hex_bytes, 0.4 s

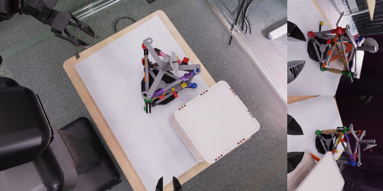R 80 829 -79, 0 46 89, 100 -1 0, 32. L -211 845 440, 82 46 -36, -40 1 -91, 38. Camera 1102, 0 97 25, 100 0 0

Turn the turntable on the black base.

800800800800800800A3F80C86374D87C7FF7D0977
